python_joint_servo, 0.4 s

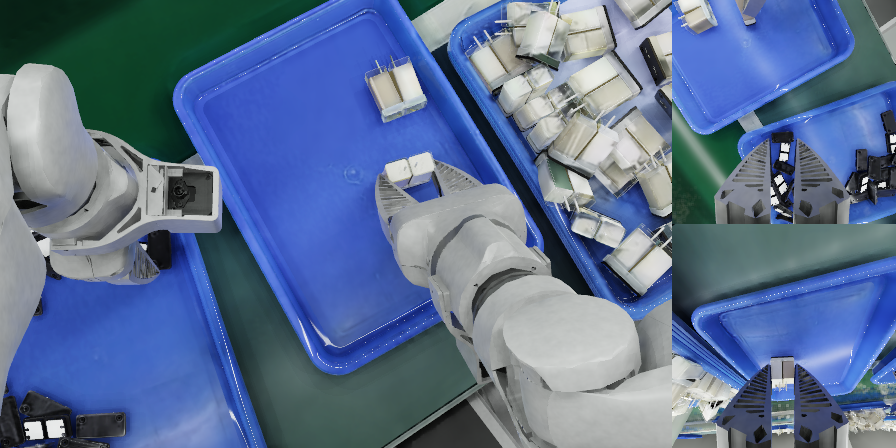R joints 15 -25 -135 -123 -36 -43 66, 535 -98 46, 58 -15 -80, 28 96 3, 42. L joints -12 14 131 -49 -30 -6 -65, 619 140 48, 1 -1 -100, -85 53 -1, 44. Camera 416 63 767, 17 -11 -98, -54 -84 0
right.servo_j([0.260, -0.438, -2.363, -2.153, -0.622, -0.745, 1.155])
right.gripper.move(0.042)
left.servo_j([-0.209, 0.248, 2.288, -0.863, -0.521, -0.104, -1.128])
left.gripper.move(0.044)

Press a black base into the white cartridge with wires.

right.servo_j([0.255, -0.420, -2.367, -2.141, -0.625, -0.754, 1.160])
right.gripper.move(0.031)
left.servo_j([-0.210, 0.248, 2.289, -0.865, -0.522, -0.104, -1.127])
left.gripper.move(0.045)
